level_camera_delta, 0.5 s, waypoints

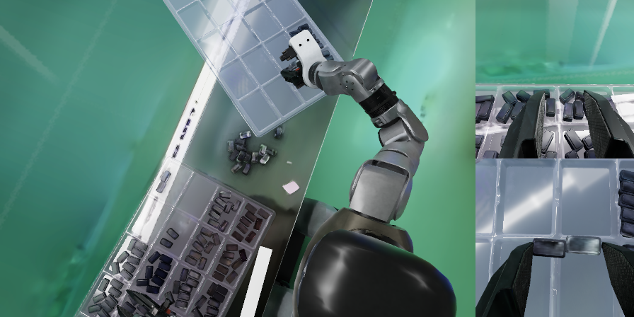R 131 808 399, -36 78 52, 83 1 56, 53. L -218 760 -115, -81 30 49, 51 -4 86, 29. Camera 881, 0 98 22, 100 0 0

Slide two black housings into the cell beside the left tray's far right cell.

R420496469503487502490 L500500500500500500499
